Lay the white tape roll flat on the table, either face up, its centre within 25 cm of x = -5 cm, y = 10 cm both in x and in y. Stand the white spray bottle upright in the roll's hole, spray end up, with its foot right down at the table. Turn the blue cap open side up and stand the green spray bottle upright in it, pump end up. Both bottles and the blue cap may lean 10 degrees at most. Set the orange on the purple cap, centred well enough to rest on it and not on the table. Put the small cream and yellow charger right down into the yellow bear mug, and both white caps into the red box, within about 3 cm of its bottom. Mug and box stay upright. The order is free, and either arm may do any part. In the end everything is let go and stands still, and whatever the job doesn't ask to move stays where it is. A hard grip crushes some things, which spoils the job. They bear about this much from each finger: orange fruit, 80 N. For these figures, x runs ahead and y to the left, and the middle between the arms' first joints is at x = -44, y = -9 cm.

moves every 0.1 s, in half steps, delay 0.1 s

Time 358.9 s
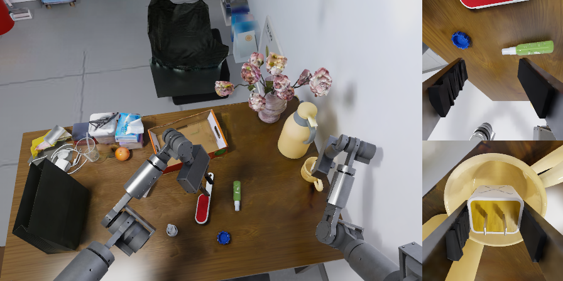C560 R608829402498599514456512411040e596783318 L491798366541587471531517594049e416751323

R498536506
R500520504
R500510502
R500504500500498500514
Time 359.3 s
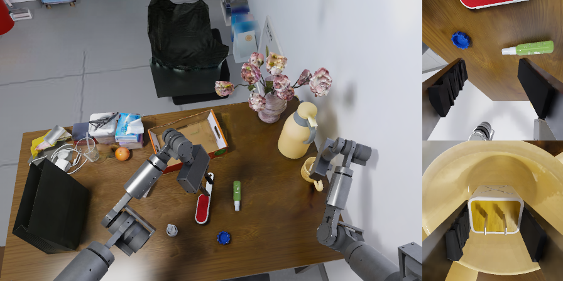C560 R608834403498599514456511411040e596783317 L491798366541587471531517594049e416751323

R500502500500498500509
Re492496501
Re492496501
hold
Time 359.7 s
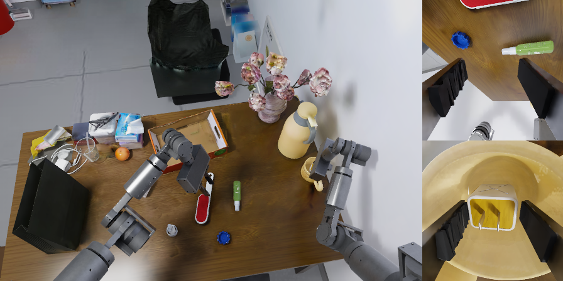C560 R608834403498599514457511410049e596783317 L491798366541587471531517594049e416751323

hold
hold
hold
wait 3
R500494498 L500500500500500500515
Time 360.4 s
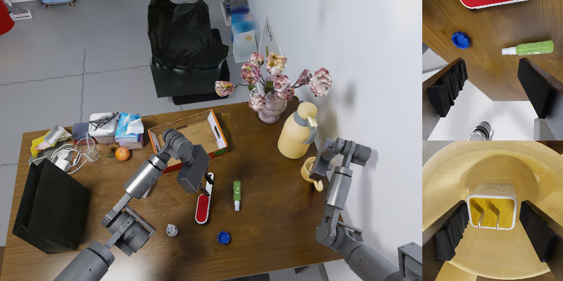C560 R608834403497599514457511410049e596783317 L491798366541587471531517594049e416751323

R500488498 L500500500500500500515
R500476498 L500500500500500500519
R500466496 L500500500500500500516
R500458496
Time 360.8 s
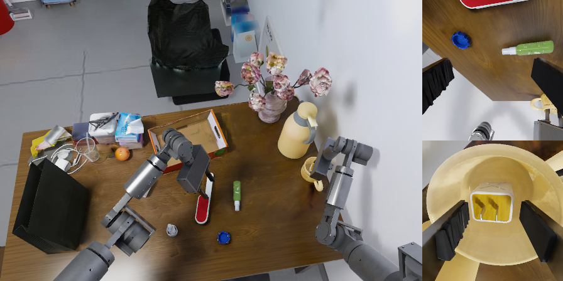C560 R608830402497599513457511410049e595783317 L491798366541587471531517594078e416751323

R498450494
R498456496 Le487494507
R500464498 Le487494509
R500474498500502498500
